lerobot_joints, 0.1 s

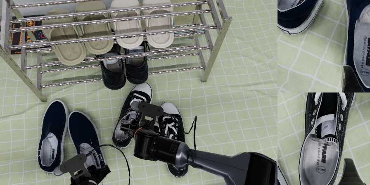R joints 62 109 -88 -28 63 96, 279 28 133, 44 -2 -90, -35 -92 -15, 37. L joints -68 59 -30 37 67 -105, 167 224 115, 50 18 -85, 38 -92 3, 29. Camera 12 75 1017, 41 -5 -91, -13 -99 0
{"right_j1.pos": 61.9, "right_j2.pos": 109.4, "right_j3.pos": -87.8, "right_j4.pos": -28.2, "right_j5.pos": 63.4, "right_j6.pos": 96.3, "right_grip.pos": 37, "left_j1.pos": -67.7, "left_j2.pos": 59.4, "left_j3.pos": -29.9, "left_j4.pos": 37.1, "left_j5.pos": 67.3, "left_j6.pos": -104.8, "left_grip.pos": 29}

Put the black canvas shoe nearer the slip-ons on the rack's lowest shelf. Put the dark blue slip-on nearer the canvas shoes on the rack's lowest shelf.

{"right_j1.pos": 67.4, "right_j2.pos": 116.9, "right_j3.pos": -94.8, "right_j4.pos": -31.4, "right_j5.pos": 67.3, "right_j6.pos": 105.9, "right_grip.pos": 36, "left_j1.pos": -67.8, "left_j2.pos": 59.6, "left_j3.pos": -30.0, "left_j4.pos": 37.4, "left_j5.pos": 67.6, "left_j6.pos": -105.1, "left_grip.pos": 28}
